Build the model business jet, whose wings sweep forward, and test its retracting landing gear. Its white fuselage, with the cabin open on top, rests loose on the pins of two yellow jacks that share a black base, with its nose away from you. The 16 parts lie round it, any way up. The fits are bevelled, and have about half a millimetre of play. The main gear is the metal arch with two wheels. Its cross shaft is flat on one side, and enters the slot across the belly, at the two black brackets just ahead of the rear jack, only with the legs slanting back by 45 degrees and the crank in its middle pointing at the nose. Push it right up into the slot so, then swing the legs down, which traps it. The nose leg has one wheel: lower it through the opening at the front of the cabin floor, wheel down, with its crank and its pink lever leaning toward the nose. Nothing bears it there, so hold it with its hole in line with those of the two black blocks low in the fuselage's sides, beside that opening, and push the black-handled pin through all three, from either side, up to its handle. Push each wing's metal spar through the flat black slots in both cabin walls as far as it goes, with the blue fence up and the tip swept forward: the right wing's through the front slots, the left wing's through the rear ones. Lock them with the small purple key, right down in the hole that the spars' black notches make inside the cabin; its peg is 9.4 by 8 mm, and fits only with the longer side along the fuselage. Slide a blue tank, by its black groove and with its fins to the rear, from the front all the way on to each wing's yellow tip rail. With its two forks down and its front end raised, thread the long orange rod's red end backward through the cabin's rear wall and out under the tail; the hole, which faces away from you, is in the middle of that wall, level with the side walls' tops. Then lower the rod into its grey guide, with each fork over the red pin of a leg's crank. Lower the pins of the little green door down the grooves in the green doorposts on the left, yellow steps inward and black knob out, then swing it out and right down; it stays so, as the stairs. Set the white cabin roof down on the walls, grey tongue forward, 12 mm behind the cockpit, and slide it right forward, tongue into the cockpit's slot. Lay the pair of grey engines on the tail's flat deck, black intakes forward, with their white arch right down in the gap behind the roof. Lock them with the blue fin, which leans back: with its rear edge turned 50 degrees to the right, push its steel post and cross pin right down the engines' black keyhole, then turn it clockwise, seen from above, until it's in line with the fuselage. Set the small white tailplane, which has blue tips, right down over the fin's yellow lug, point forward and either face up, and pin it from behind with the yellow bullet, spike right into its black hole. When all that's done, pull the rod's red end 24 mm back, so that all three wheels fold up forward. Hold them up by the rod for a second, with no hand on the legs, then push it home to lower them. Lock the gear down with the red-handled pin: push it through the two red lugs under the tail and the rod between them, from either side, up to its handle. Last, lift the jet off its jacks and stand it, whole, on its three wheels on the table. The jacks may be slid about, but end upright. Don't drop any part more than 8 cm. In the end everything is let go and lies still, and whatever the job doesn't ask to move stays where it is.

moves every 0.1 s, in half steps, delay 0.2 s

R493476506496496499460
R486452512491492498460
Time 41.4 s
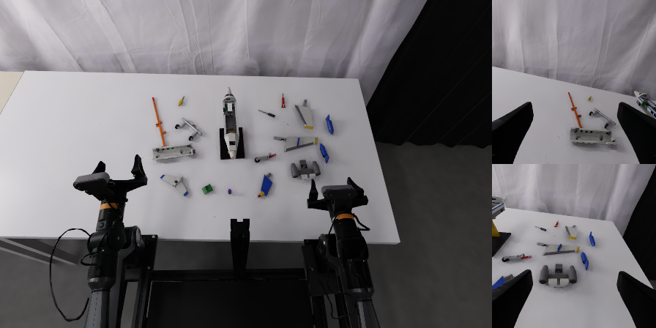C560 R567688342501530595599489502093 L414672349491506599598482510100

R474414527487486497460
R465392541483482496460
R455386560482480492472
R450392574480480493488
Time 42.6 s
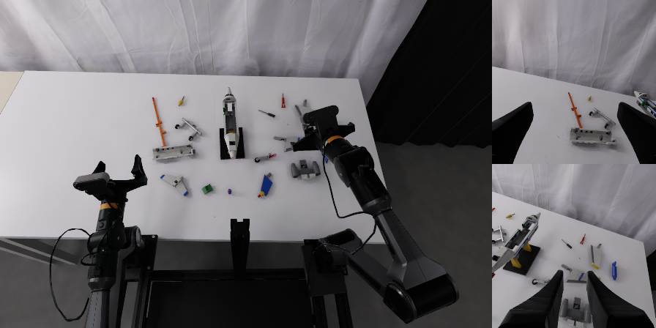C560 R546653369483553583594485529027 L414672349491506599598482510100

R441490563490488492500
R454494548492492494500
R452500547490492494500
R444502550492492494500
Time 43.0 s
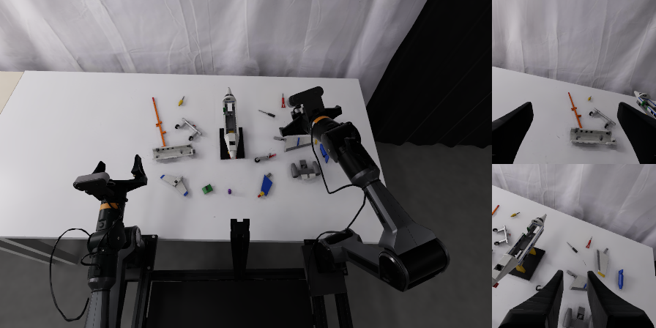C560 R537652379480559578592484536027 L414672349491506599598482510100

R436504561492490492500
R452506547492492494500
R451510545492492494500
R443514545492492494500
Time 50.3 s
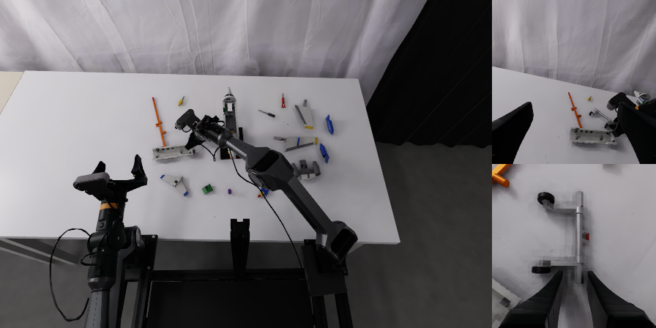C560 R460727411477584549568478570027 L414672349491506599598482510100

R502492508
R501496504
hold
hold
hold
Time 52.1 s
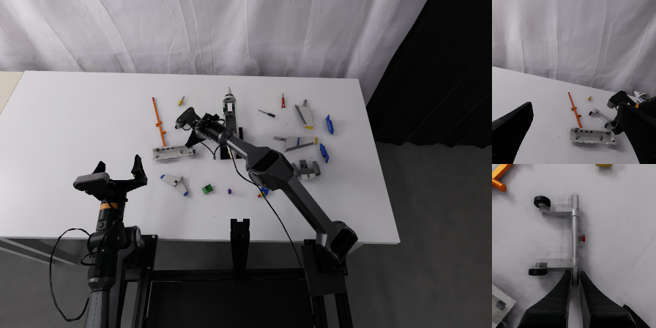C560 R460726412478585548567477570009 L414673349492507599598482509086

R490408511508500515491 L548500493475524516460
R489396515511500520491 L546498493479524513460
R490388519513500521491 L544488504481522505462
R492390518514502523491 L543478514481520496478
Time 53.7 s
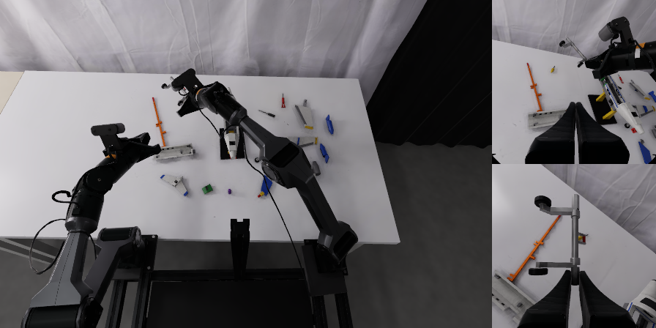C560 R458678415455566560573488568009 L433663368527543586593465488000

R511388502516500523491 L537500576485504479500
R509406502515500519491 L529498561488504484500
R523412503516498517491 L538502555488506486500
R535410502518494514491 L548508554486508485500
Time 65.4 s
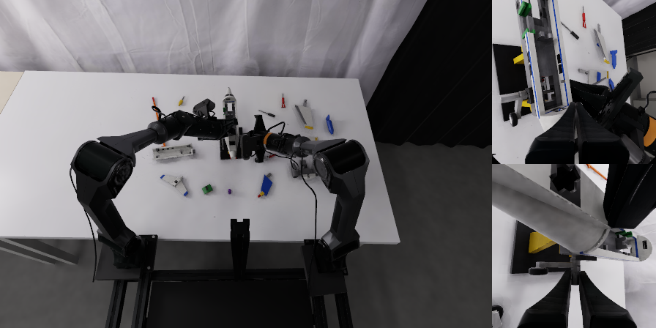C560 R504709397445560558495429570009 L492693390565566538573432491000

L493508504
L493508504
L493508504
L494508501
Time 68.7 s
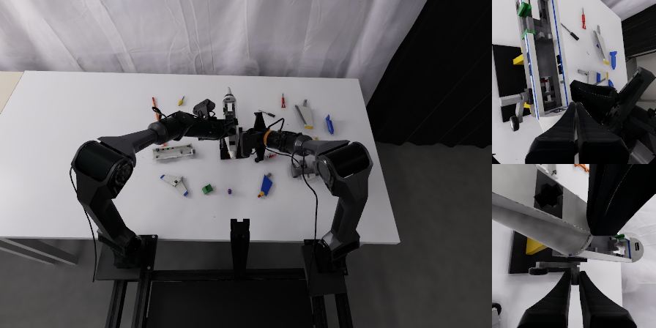C560 R504705397444560557495429570009 L492693390565565539573432491000

L498504499
R500500502515500501491 L498506499
R500502500527500502491 L498504499
R500502498537500501491 L498504499
R498502499540502505491 L498506499
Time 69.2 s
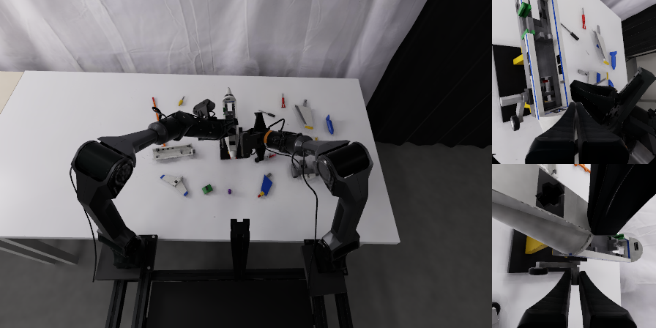C560 R504705397444557560494425566009 L492693390565565539573432491000

R496502499540502505491 L498504499
R496502499542500504491 L498504499
R498502500542500502491 L498504499
R498500500542500504491 L498504499
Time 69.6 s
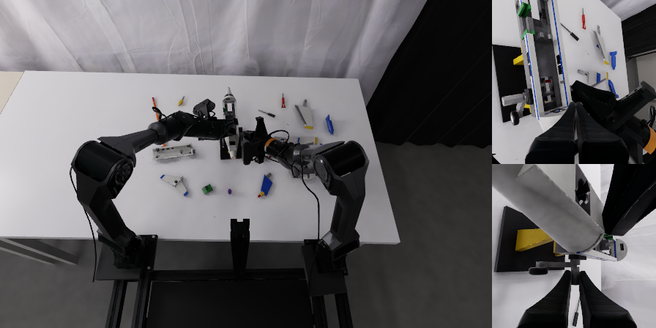C560 R505705397444542571496413549009 L492693390565565539573432491000

R498502499530500503491 L498504499
R498500499517500502491 L498504499
R498502499506500501491 L498504499
R498502499 L498504499
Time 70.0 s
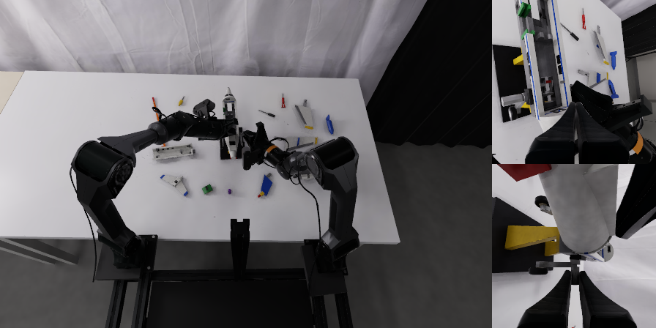C560 R505705397443530576497406534009 L492693390565565539573432491000

R498502499 L498504499
R498502499
L498504499
L498504499
L498504499
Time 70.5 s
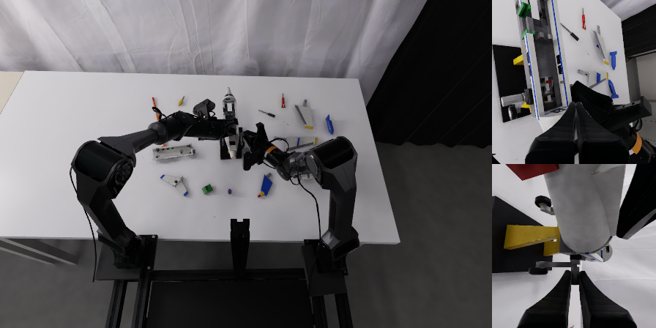C560 R505705397443529577497406533009 L492693390565565539573432491000

L498504499
L498504499
L498504499
R500502498500500500514 L498504499
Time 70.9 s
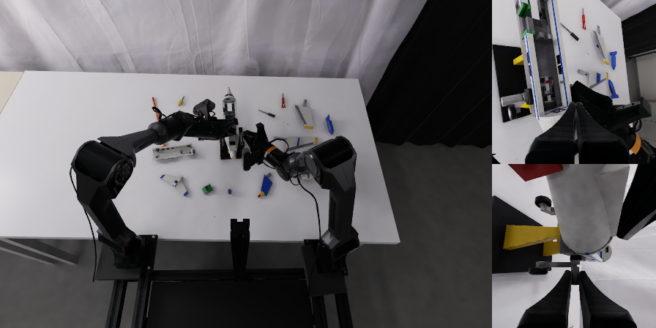C560 R504705397443528577497405532009 L492693390565565539573432491000

R500502498500500500514
R500502500500500500511
R502506500 L498504499
R502508500 L498504499
R502508500 L498504499
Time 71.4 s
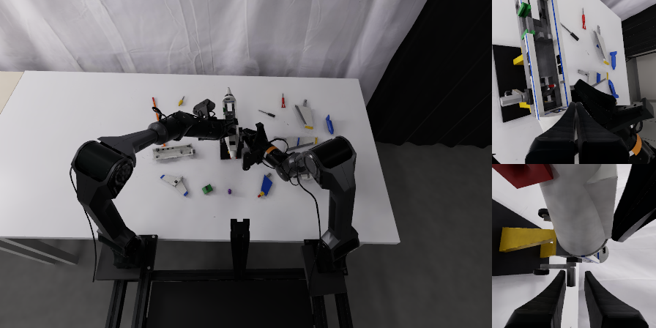C560 R504704397442526577498405531022 L492693390565565539573432491000

R502508500
R510500489 L496492499
R519490477 L495480497
R525482467 L493472498
R527474467 L493462498
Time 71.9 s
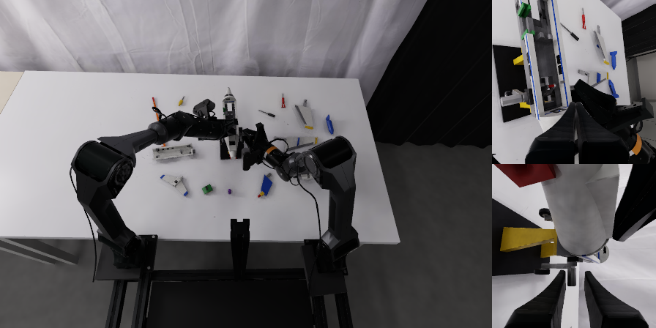C560 R505704395442527577498405532022 L492693390564566539574433492000

R520478479 L498464499
R511488487 L504464499
R504494493 L510464500502502493500
R504496493 L513464501502502491500
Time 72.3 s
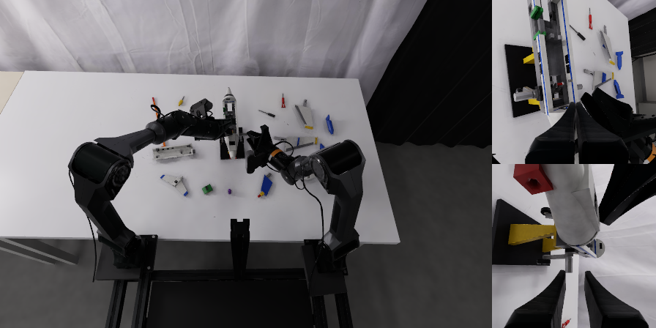C560 R508702392443527578498405532022 L489693390561569539576436494000

R503496495 L513462501502502493500
R503496495 L513462501502504493500
R501496496 L511466502502502493500
L509472502505502495500
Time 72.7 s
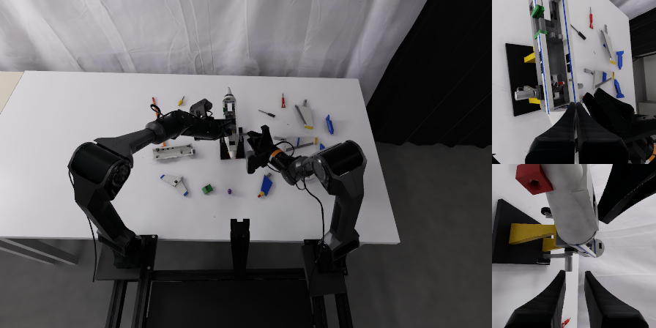C560 R508701392443527577498405532022 L490693389562569538576435494000

L505482503
L503492503
L502496501
hold
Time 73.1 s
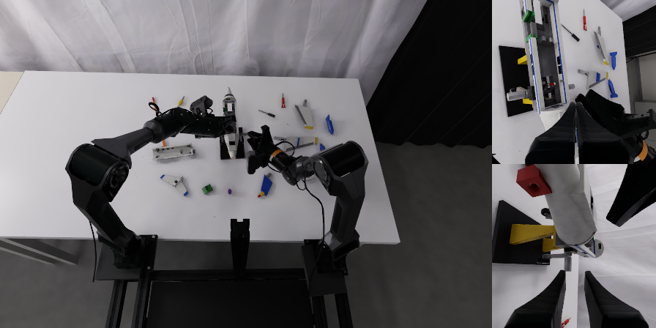C560 R508701391443527577498405532022 L491689390564567539574434493000

hold
hold
R517484494495504495500
R534466486487506491500
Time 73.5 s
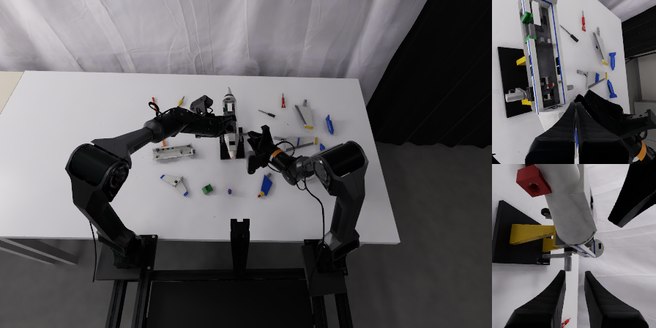C560 R508701391443527577498405532022 L491689390564567539574433492000

R553468489480512484500
R565480495472518478500
R559514513465520475500
R549538531463522474500
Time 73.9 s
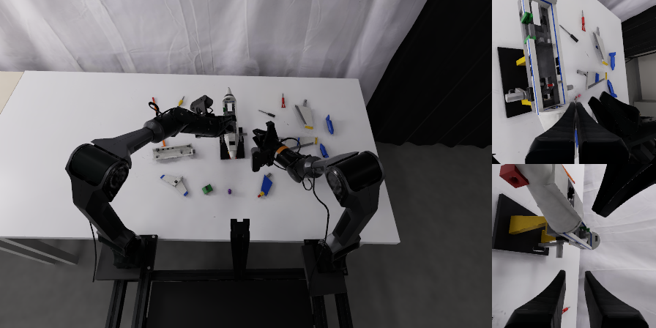C560 R517696390451541577492410543022 L491689390564567539574433492000

R536550537463522476500
R531558536462520478500
R529564526458518479500
R525564519455518482500
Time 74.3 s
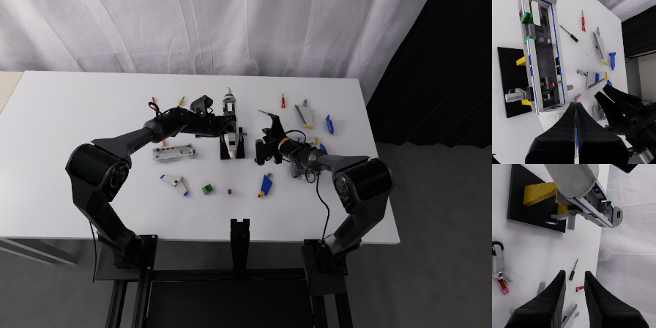C560 R523702395467562571486422561022 L491689390564567539574433492000

R520560507453516485500
R515558501452514487500
R508554490450510489500
R504550483449508492500
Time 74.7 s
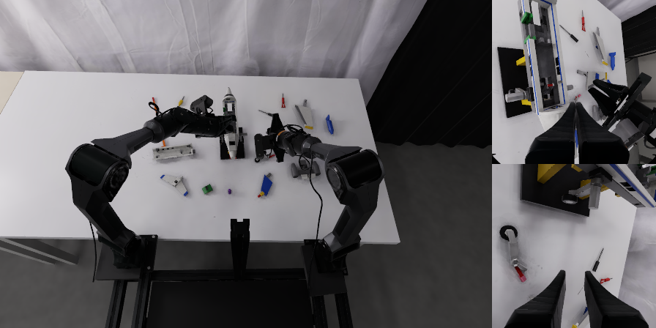C560 R526709396478578559486438577022 L491689390564567539574433492000

R498542474447506494500
R493536469447504494500
R487528464450500498500
R485522464454498499500
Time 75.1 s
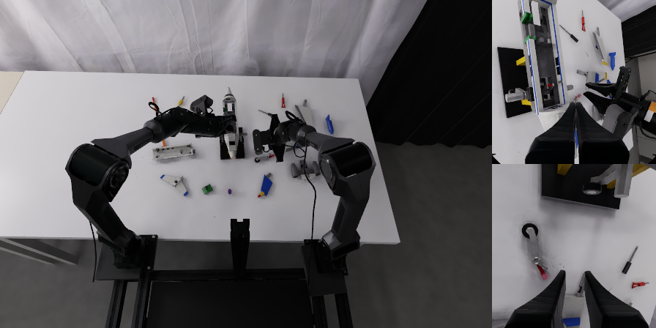C560 R527715393485593533488465593022 L491689390564567539574433492000

R484518469461498501500
R485514473469496501500
R486510477474496502500
R487508479478496503500
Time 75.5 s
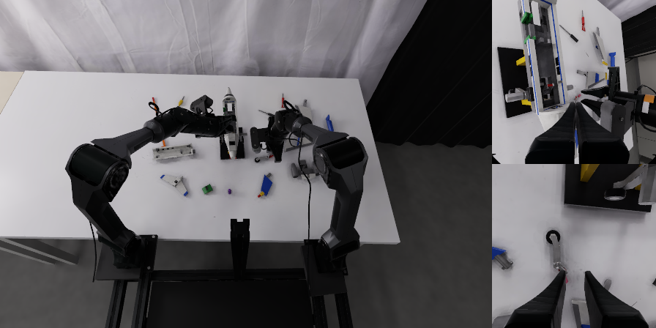C560 R525717389485598515488483598022 L491689390564567539574433492000

R485508479478496503500
R485508479478496503500
R488506484482496504500
R489506490488496503500
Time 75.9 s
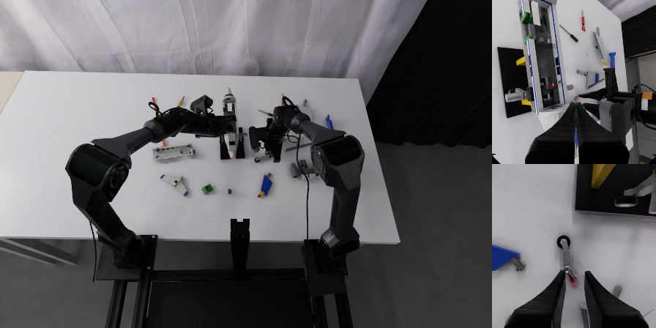C560 R524717387484599506488492599022 L491689390564567539574433492000

R493506496492496502500
R493508498
R493508498
R493508498
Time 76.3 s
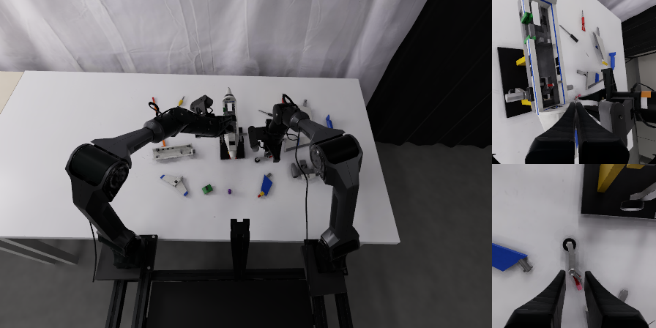C560 R524717386484599503487495599022 L491689390564567539574433492000

R496506499
R496502499
hold
hold
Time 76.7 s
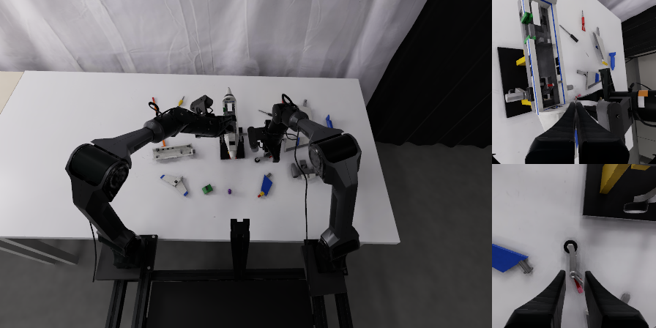C560 R523718385483599501486497599022 L491689390564567539574433492000

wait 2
R498514499
R496526499
R494534499
R493536498
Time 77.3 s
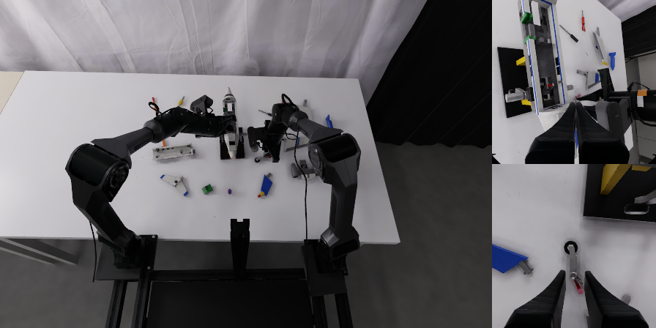C560 R523719385483599500486498599022 L491689390564567539574433492000

R493532498
R494522499
R494518499
R494518499
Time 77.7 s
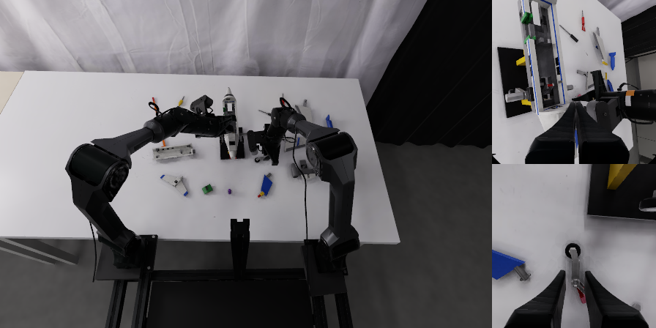C560 R523724385483599499487499599022 L491689390564567539574433492000

R494520499500500500500
R494522499
R494518499
R494510501
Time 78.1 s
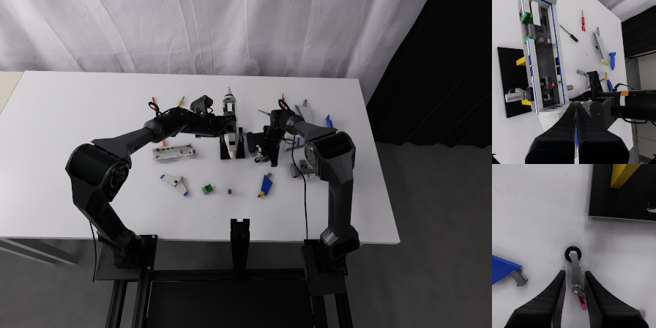C560 R522726384484599498487500599022 L491689390564567539574433492000

R494506501
R496504501
R496504501
R498504500
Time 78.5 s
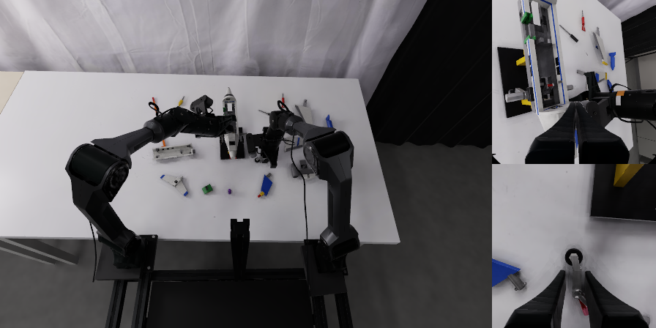C560 R522727384484599498487500599022 L491689390564567539574433492000

hold
hold
hold
hold
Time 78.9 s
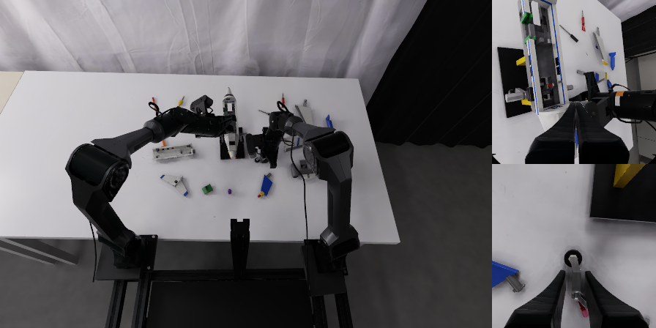C560 R522728384483599499487499599022 L491689390564567539574433492000

hold
R500500500500498500478
R500500500500498500478
R500500500500500500490
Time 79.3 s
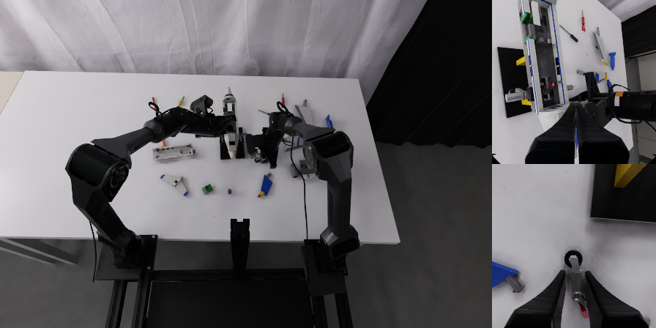C560 R522728384483599499486499599010 L491689390564567539574433492000

R500500500500500500491
R500500500500500500491
R500500500500500500491
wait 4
R502476500499504502491 L510490491505512505514
R503454497497508505491 L521480485513526511507
R502448493494522510491 L528470479520538516506
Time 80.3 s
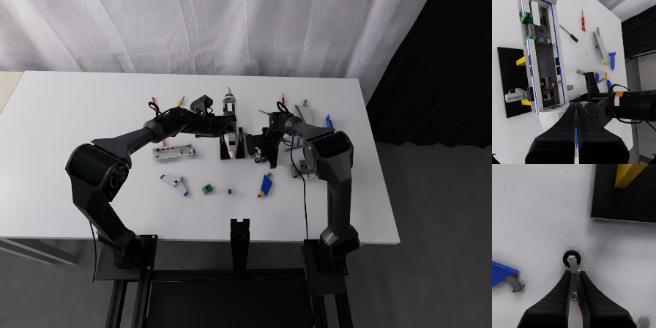C560 R522727384483599499486499599009 L491689390564567538575434490006

R504446491491534514491 L530466472523544519500
R506454490488544517491 L526468471524544521507
R506464484484546520491 L522470472524542523506
R506470484484546520491 L514474474526542524508
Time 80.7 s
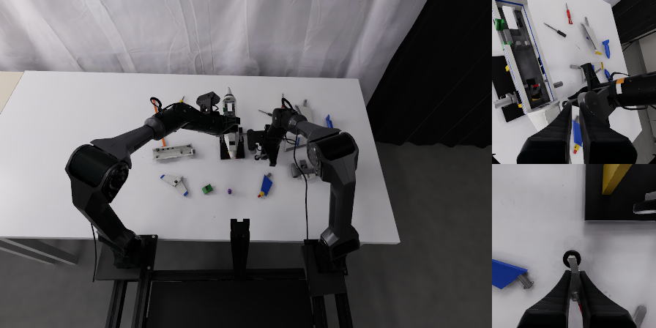C560 R522721384477597499500501600009 L495684387566568532575442469011

R505470485484546520491 L509476477527540526506
R503468489484546520491 L505480478527540526506
R504466491484548520491 L504482481527540526500
R503464495482548521491 L502484483527540526500
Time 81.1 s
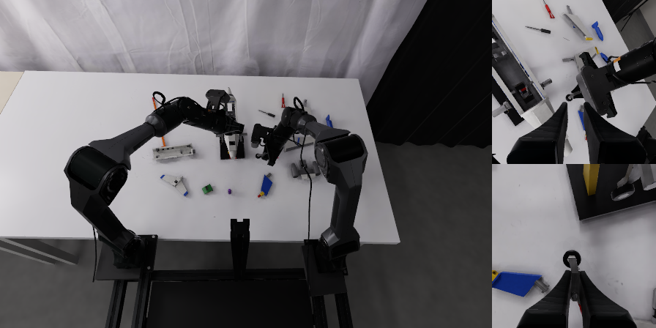C560 R522718381465594498527512596009 L497679383562574526572459443020

R503464497482546521491 L502484483527540526500
R501464498483546523491 L503488485525540527500
R501462498483544523491 L501490485525538527500
R498462499483544523491 L501492487527538526500
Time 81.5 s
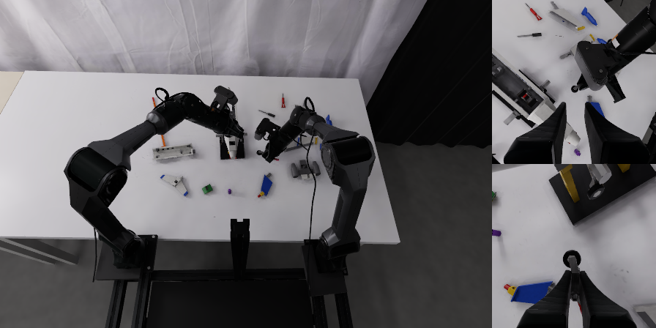C560 R523714381455589500548524584009 L497677380557579523561478424021

R496460501483544523491 L501496487527538526500
R493460504483544523491 L501496487527540526500
R491458506481544523491 L500496490525540527500
R486456510481544523491 L500498490525540527500
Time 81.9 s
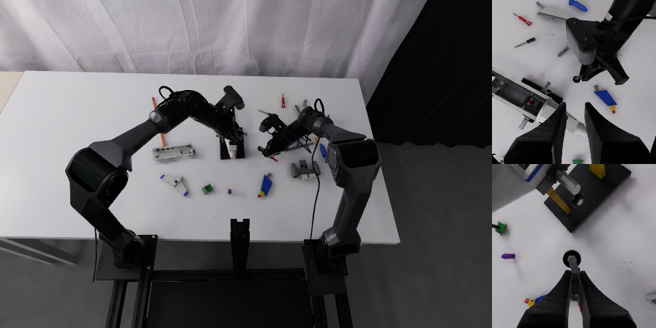C560 R522710381447585504562536570009 L497676378552582523548494412021

R482456512481544523491 L500500492525538527500
R476452518481544525491 L500506492525538527500
R469450526481544525491 L501508494525538527500
R464446531481542525491 L499508496525538527500
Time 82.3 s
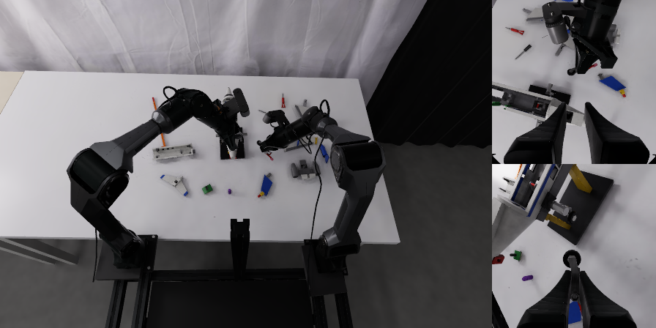C560 R519705383439579509572550549009 L497675376545586523527512404021

R461442536481540525491 L499508496525540527500
R459436536482540527491 L500510498525540527500
R457436537480538529491 L498508499524540529500
R459436535480536529491 L498508500524538529500
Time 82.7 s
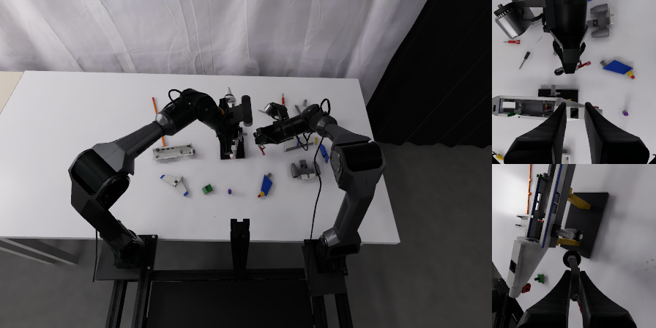C560 R513699387432572515573564524009 L497675375539588526503527404021

R459436535478536530491 L497508503524538529500
R460438532476534530491 L497510503522538530500
R462438530474534531491 L497510505522538530500
R462436530474532531491 L497508505522538532500
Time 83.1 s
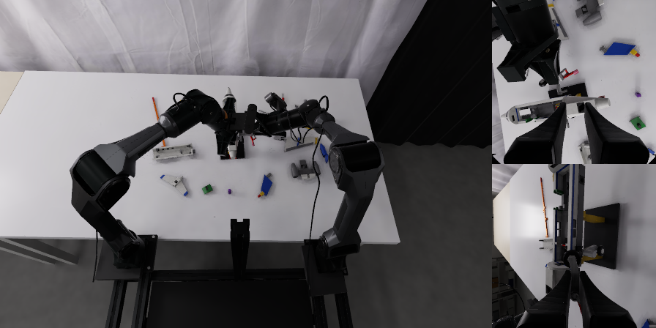C560 R506690392425562522563578498009 L497674375531590531475539411021

R463438527473530531491 L498506507522538532500
R465438527473528531491 L498504509520538532500
R467442524474526531491 L498504509520536530500
R478458518483518523491 L498508507514526523500
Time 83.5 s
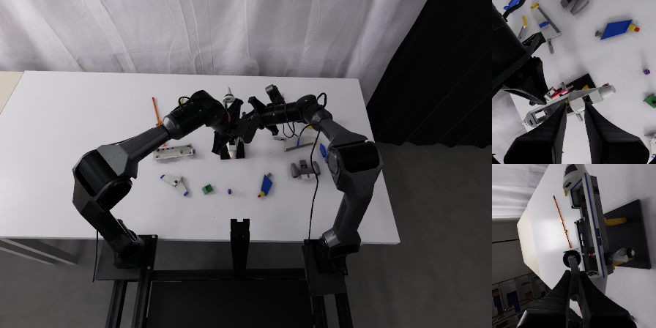C560 R500681396419553526548585476009 L496673375525590535451543424021

R486474512491510513491 L498508509514524525500
R494486508497504505491 L498506511517528529500
R497490505 L498504511520532532500
R499490504 L497506513522534534500
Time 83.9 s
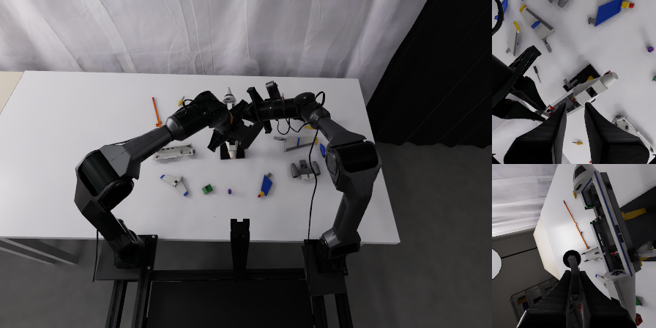C560 R498678398417549528540586468009 L496673376520590539438543435021

R499490504 L497506515523534536500
R499492504 L496506517523534536500
R499494502 L496508517523534536500
L496508517523532536500
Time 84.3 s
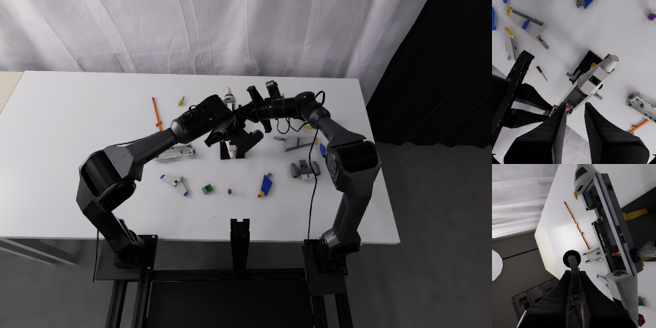C560 R498677398417549529540586468009 L495672377513587547420538453021

L496508517523532538500
L498510519523532538500
L500510518524532540500
L504508518526534539500
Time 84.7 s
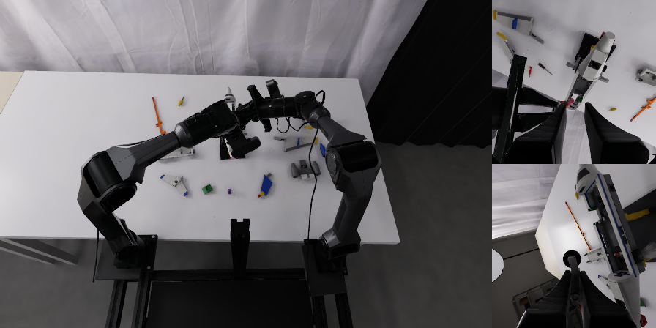C560 R498677398417548529539586468009 L494670379507581558407526475021

L508506517525534537500
L512502518523534538500
L512504514517524527500
L510510508510514516500
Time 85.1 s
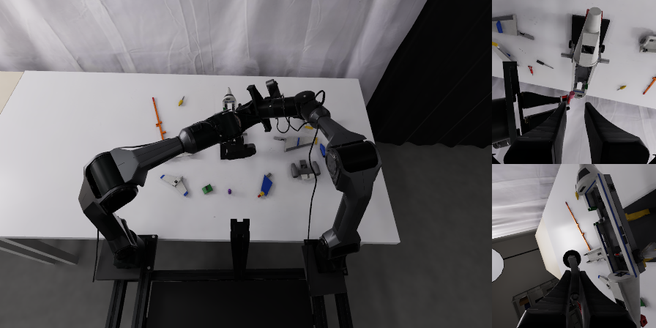C560 R498677398417548529539586468009 L495669381503574567401510494021

L507512504504508509500
L507514504501504506500
L507514502
L507514502
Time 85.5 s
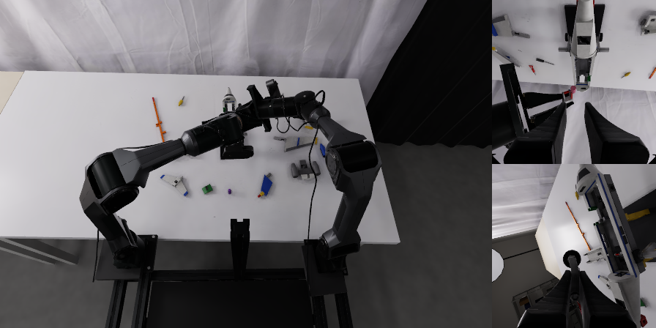C560 R498677398417548529539586468009 L495669382502573569400506497021

L507512502
L504508501
L502504501
hold
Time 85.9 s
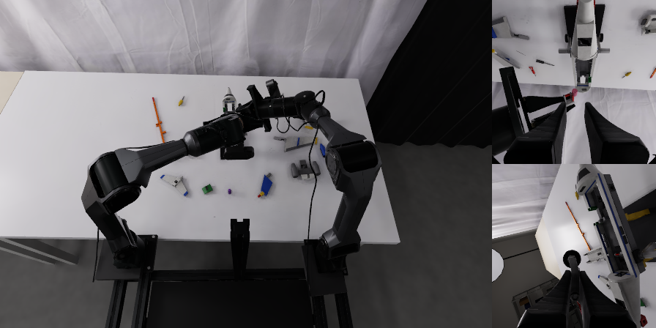C560 R498677398417548529539586468009 L496670382502573569400504498021

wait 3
L500508508
L502516516501502498500
L500514516
L498516519
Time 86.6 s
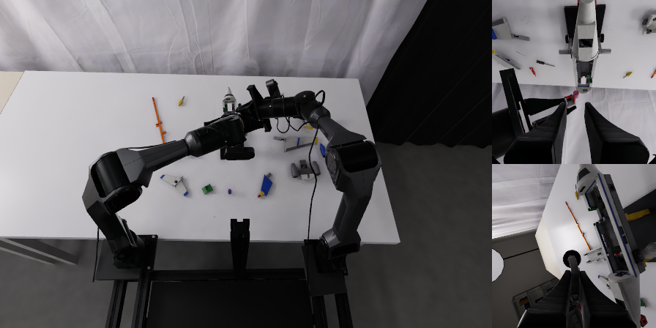C560 R498677398417548529539586468009 L497671382503572569400504500021

L494514520
L494514520501498498500
L494510516
L494508516
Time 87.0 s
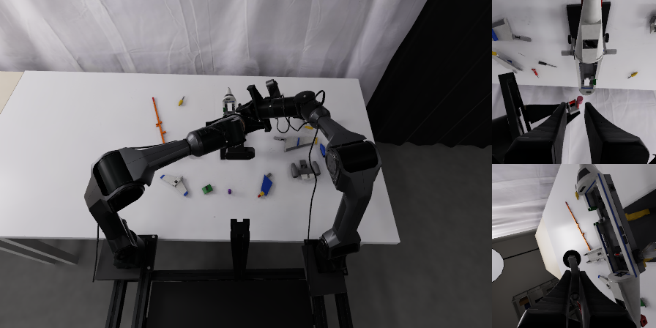C560 R498677398417548529539586468009 L497674385504572569400505501021

L494508516
L492512518500498498500
L492512518
L493508514
